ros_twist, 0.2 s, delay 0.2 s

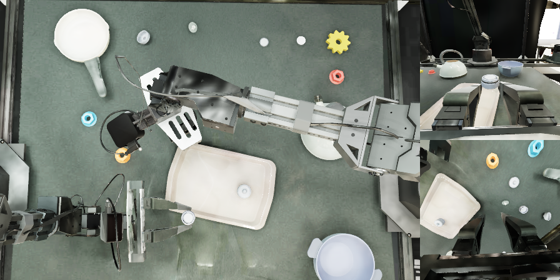R 132 71 81, -7 12 -99, 86 51 0, 36. L -55 40 96, 1 -100 8, -100 -1 0, 24. Camera 7 17 856, 11 -3 -99, 0 -100 3

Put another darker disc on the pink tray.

right_twist: {linear: {x: 0.028, y: 0.034, z: -0.028}, angular: {x: 0.01, y: 0.00, z: -0.15}}
right_gripper: {position: 0.038}
left_twist: {linear: {x: 0.000, y: 0.000, z: 0.000}, angular: {x: 0.00, y: 0.00, z: 0.00}}
left_gripper: {position: 0.015}
